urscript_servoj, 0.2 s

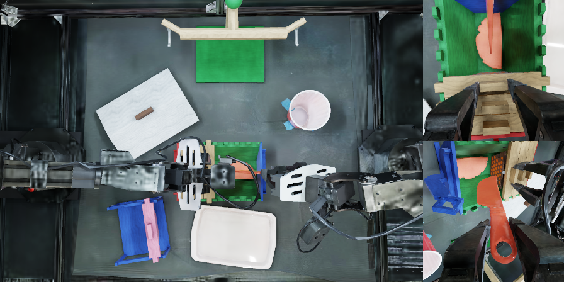R joints 10 -22 33 -17 45 -73, -17 -105 211, 11 58 -81, -9 82 57, 21. L joints -3 4 20 2 38 -5, -17 27 109, 0 -43 -90, -100 0 0, 33. Camera 5 0 900, 7 2 -100, -1 -100 -2
servoj([0.1791, -0.3791, 0.5748, -0.3034, 0.7844, -1.2817]) # right
rq_move(171) # right
servoj([-0.0492, 0.0737, 0.3478, 0.0333, 0.6712, -0.0884]) # left
rq_move(120) # left

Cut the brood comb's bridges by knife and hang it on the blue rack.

servoj([-0.1100, -0.3973, 0.6099, 0.1142, 0.7124, -1.6300]) # right
rq_move(255) # right
rq_move(255) # left
